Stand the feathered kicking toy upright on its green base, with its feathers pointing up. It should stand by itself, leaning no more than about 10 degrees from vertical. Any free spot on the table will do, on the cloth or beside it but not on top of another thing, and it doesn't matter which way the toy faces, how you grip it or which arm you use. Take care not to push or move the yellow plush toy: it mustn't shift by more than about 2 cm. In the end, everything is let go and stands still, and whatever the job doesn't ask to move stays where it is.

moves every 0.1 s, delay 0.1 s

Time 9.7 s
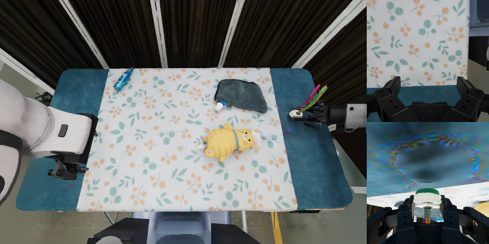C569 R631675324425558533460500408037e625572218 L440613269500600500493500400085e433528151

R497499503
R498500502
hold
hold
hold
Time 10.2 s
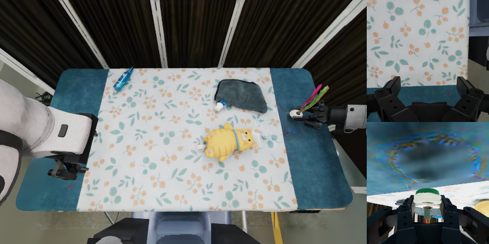C569 R630675324425558532461500408037e625573217 L440613269500600500493500400085e433528151

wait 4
R500505500
R501509499
R501510499
R501508500
R500506501
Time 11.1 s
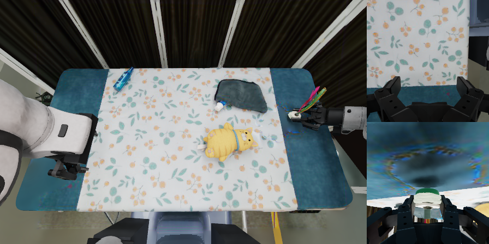C569 R630678324425558532461499408037e626575218 L440613269500600500493500400085e433528151

R500507501
R501507500
R501505500
R501502500
hold
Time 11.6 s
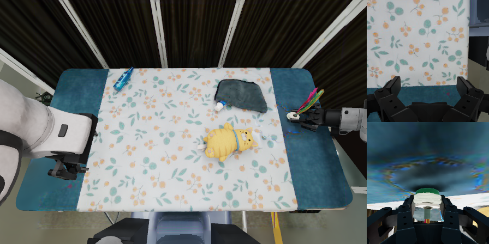C569 R630681324425558532461499408037e626577218 L440613269500600500493500400085e433528151

hold
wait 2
R500500500500500500540
R500499499500500500540
R500499500500500500540
R500499500500500500540
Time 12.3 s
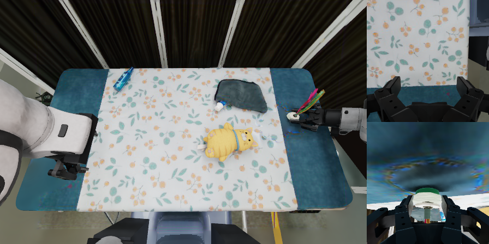C569 R630680324425558532461500408053e626577218 L440613269500600500493500400085e433528151

R503498498500500500532
R506495497500500500524
R514488494500500500515
R519483491500500501507
R525477488
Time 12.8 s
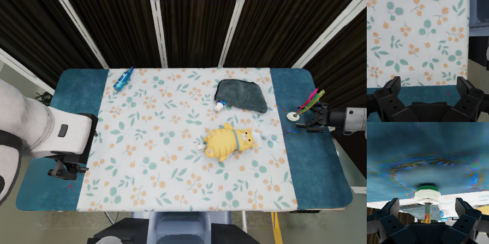C569 R635677322426559532461500408085e626575217 L440613269500600500493500400085e433528151

R526474488
R524476490
R520479491
R513487493
R510490495
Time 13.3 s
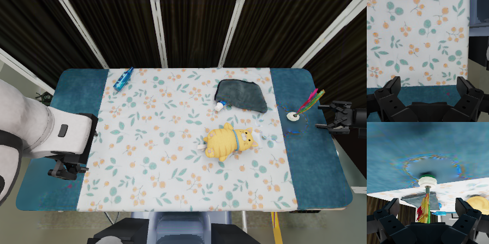C569 R647666317425558532461500408085e627573214 L440613269500600500493500400085e433528151

R504495497
R501498499
hold
hold
hold
